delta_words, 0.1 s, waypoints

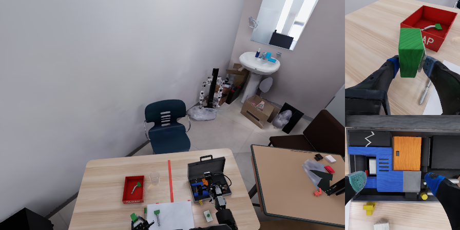R 222 1182 479, -11 88 47, 98 0 22, 92. L -231 1177 280, -55 29 78, 82 0 58, 36. Camera 1256, -1 71 70, 100 1 0

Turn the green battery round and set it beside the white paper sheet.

R left 1 away 1 open 1 L left 1 down 17 away 3 tipnear 1 close 14
